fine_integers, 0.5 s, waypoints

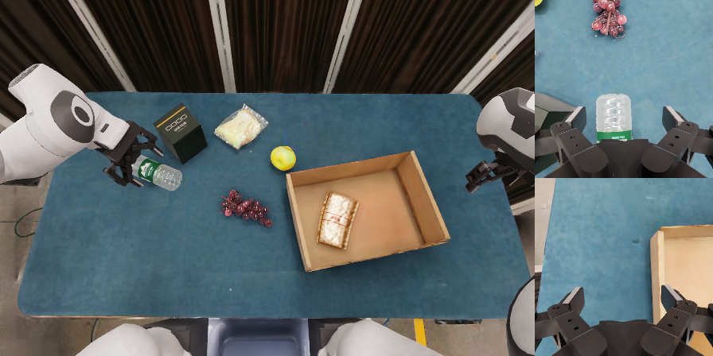R 371 -552 211, -21 -4 -98, -17 99 0, 85. L 458 269 138, -19 -39 -90, -89 45 -1, 85. Camera 141 -27 885, 36 -1 -93, -2 -100 1
37145,-55241,21109,2524,-29159,294,8483,45789,26900,13813,14380,-23395,3407,8475

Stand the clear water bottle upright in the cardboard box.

37151,-55239,21107,2526,-29159,295,8460,53314,38285,12070,14026,-21769,4465,8500
